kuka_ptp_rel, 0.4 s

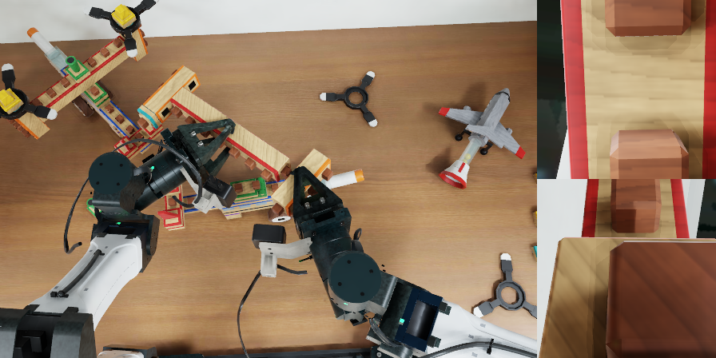R joints 61 57 31 17 46 -89, 257 -31 296, 96 26 -11, 8 11 99, 31. L joints -7 83 32 55 51 80, 350 79 273, 53 -84 6, -7 -12 -99, 32. Camera 30 27 893, 36 -1 -93, -5 -100 -1

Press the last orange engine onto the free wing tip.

R: PTP_REL {A1 -0.14, A2 -0.01, A3 -0.26, A4 1.14, A5 -0.52, A6 -0.32}
R: GRIP(0.0)
L: GRIP(0.0)
